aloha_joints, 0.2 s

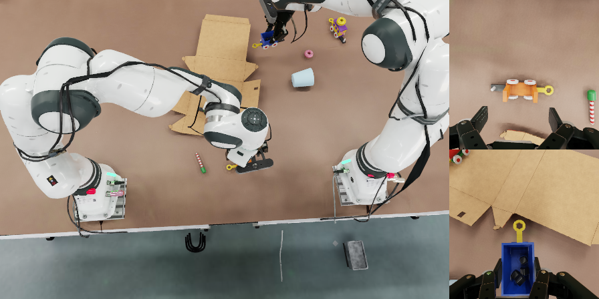R joints 35 24 -11 -109 29 132 -99, 553 -208 145, -8 27 -96, 97 26 0, 47. L joints -56 25 -32 -117 20 137 71, 43 -66 110, 0 0 -100, -14 99 0, 89. Camera -255 16 1139, 31 0 -95, -6 -100 -1
[-0.979, 0.443, -0.560, -2.042, 0.344, 2.387, 1.242, 1.00, 0.614, 0.417, -0.201, -1.904, 0.502, 2.299, -1.725, 0.52]

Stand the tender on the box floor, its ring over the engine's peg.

[-0.978, 0.443, -0.560, -2.042, 0.344, 2.388, 1.242, 1.00, 0.642, 0.424, -0.176, -1.871, 0.446, 2.258, -1.754, 0.08]
